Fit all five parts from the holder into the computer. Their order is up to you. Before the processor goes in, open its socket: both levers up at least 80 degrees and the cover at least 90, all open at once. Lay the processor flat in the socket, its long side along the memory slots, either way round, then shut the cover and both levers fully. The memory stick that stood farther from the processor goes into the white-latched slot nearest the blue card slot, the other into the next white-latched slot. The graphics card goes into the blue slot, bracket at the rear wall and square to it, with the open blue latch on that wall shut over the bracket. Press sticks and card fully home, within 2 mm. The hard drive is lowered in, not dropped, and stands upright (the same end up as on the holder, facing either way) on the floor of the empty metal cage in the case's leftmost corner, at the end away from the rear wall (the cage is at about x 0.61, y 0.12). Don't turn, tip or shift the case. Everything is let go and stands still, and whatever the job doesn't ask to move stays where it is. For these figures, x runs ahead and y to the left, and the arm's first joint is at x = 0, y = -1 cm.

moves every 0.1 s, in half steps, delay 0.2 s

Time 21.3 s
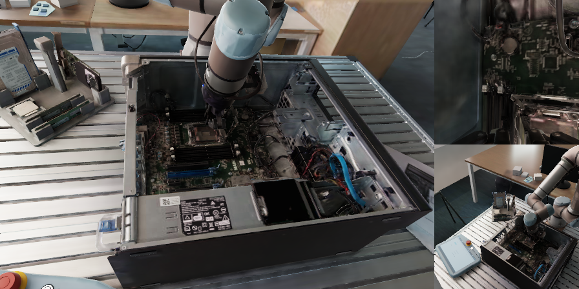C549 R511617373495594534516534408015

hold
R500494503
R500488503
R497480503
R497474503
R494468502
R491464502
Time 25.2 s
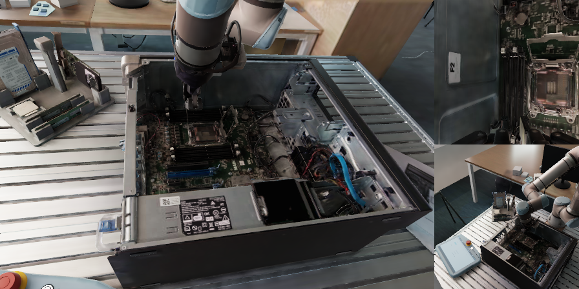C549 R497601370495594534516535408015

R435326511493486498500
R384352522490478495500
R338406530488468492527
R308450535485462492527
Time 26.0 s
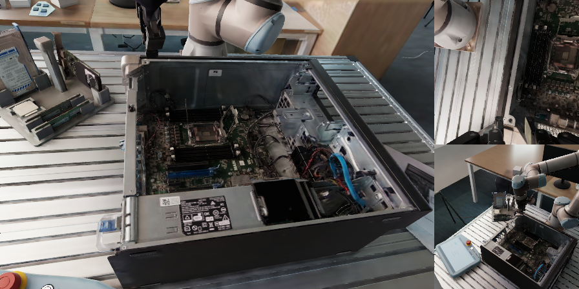C549 R477572372493596527531528409027

R282502542482456489500
R280502541482456489500
R280500541481456490500
R279500539481454490500
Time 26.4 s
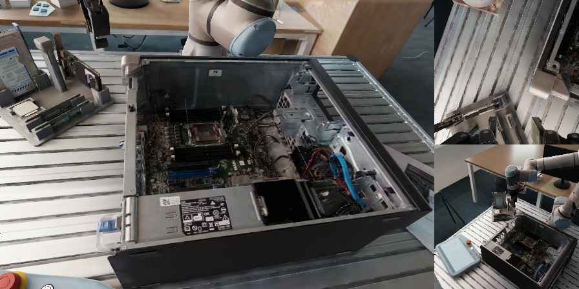C549 R447573378494598518551519416042

R279500539481454490500
R281500538481454490500
R291500537484456490500
R301502536484460490500
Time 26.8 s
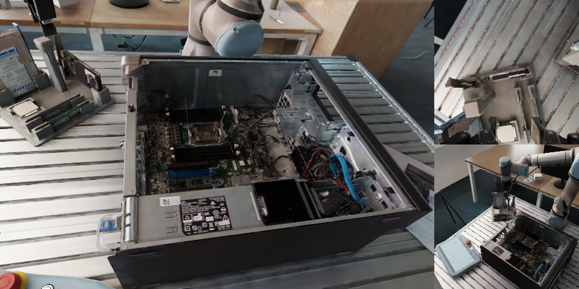C549 R421572382496599510566510426042

R339506529486468493500
R374512523489474494500
R420512514492484497500
R451508508496490498500
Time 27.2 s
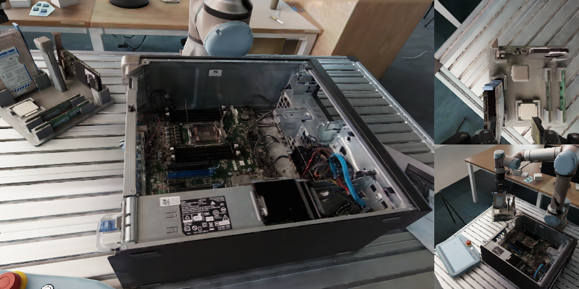C549 R397573386499600503578502438042

R474506504
R487502501
R494502500
hold
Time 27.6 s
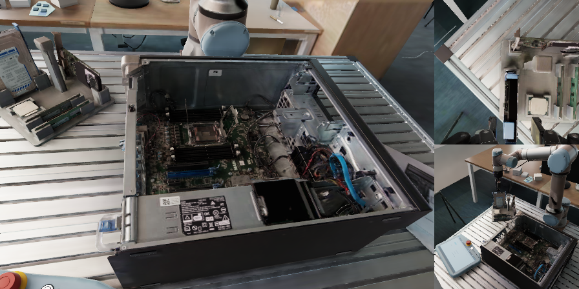C549 R390574388500600500581500442042

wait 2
R501510502
R503520500
R507548505
R511576506502502499500
R508592506
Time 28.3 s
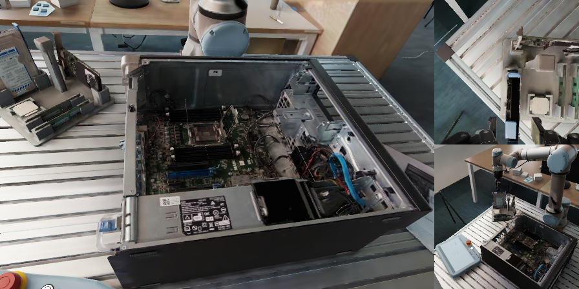C549 R389575388500600500582500442042

R507600505
R504586505
R503570503
R503546500
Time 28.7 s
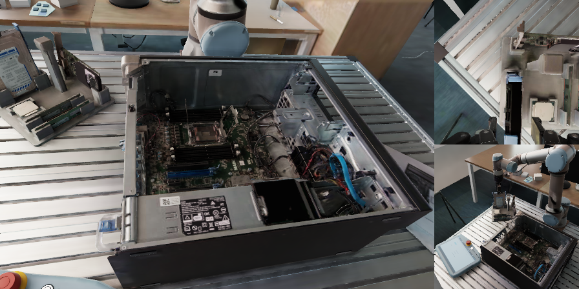C549 R390584388500600500581500442042

R503528500
R503516500
R503508500
R503504500
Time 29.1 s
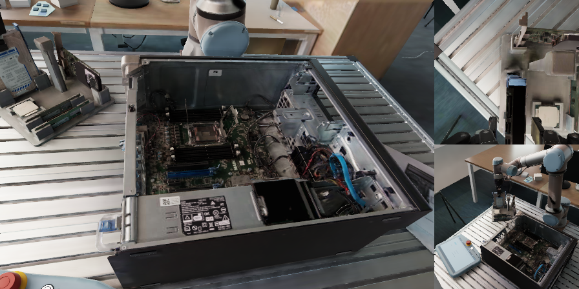C549 R390591388500600501581500442042

hold
hold
hold
R500500500500500500460
R500500500500500500460
